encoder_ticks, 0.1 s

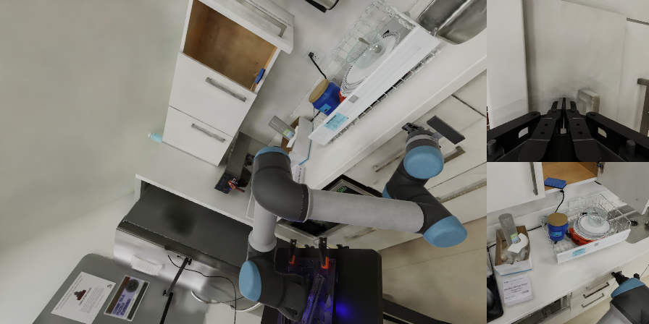R joints -242 -25 92 -180 -30 24, 621 -436 -76, 85 23 -47, -45 -13 -88, 1. Camera -5 -777 551, 49 86 -16, 30 -34 -89
-709,1769,3100,3,1702,2326,1

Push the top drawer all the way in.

-708,1771,3099,2,1702,2326,0
